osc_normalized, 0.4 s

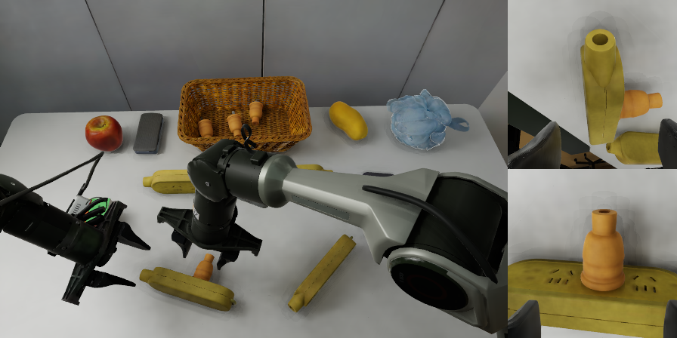R 226 83 106, -11 18 -98, -29 -95 -14, 55. L 207 206 96, -12 -60 -80, 96 -28 7, 55. Camera 9 3 687, 55 0 -83, 0 -100 0

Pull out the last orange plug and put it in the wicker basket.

[-0.032, 0.022, -0.272, 0.000, 0.002, 0.000, -0.12, -0.039, -0.107, -0.247, -0.034, 0.032, 0.032, -0.13]
